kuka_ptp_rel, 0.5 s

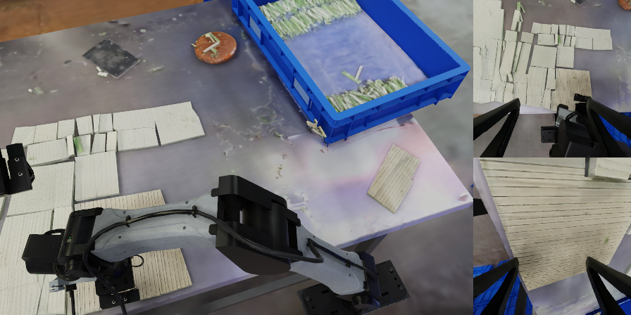R joints 71 132 111 -67 12 -15, 182 170 54, 21 -3 -98, 97 -7 22, 98. L joints 12 77 97 -85 7 11, 271 289 306, 44 -3 -90, -2 -100 2, 98. Camera -109 31 813, 52 -17 -84, -31 -95 0

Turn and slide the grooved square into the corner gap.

R: PTP_REL {A1 -0.01, A2 -0.05, A3 -0.27, A4 0.17, A5 0.05, A6 0.00}
